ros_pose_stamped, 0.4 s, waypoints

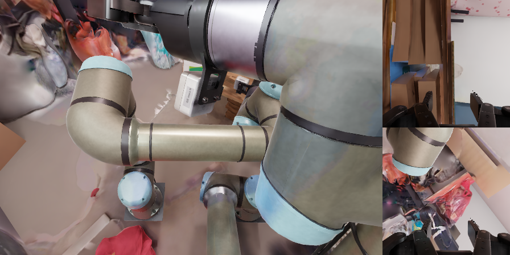R 85 127 1028, 57 77 -30, -55 62 55, 56. L 386 -256 646, 90 -43 -10, 12 1 99, 56. Camera -181 31 1202, 49 -1 -87, 1 -100 1
right_pose: {position: {x: 0.0855, y: 0.1266, z: 1.0276}, orientation: {x: -0.125, y: 0.796, z: 0.415, w: 0.422}}
right_gripper: {position: 0.0558}
left_pose: {position: {x: 0.3861, y: -0.2558, z: 0.6465}, orientation: {x: 0.616, y: 0.415, z: 0.337, w: 0.578}}
left_gripper: {position: 0.0564}

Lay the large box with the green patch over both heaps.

finished: true
